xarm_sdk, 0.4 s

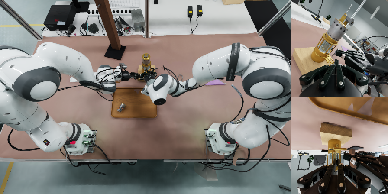R 453 20 165, 87 23 -43, -26 97 1, 9. L 427 49 143, 22 -93 -30, -68 -36 64, 0. Camera -53 17 935, 35 1 -94, -1 -100 -1
right.set_servo_cartesian([452.6, 20.2, 164.8, 178.9, 64.8, -166.2])
right.set_gripper_position(87)
left.set_servo_cartesian([426.9, 48.9, 143.0, 114.8, -45.1, -5.0])
left.set_gripper_position(0)

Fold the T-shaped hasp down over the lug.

right.set_servo_cartesian([452.6, 20.2, 164.8, 178.9, 64.7, -166.2])
right.set_gripper_position(0)
left.set_servo_cartesian([427.6, 54.1, 126.7, 115.1, -45.1, -7.5])
